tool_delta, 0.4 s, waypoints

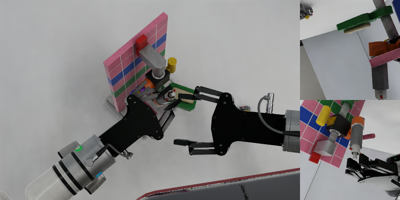R 55 510 163, -94 27 20, -10 35 -93, 61. L 33 572 222, 77 0 64, -60 -34 73, 20. Camera 831, 0 93 36, 100 0 0

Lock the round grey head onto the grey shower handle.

R538508486501517477501 L500501474500500500501
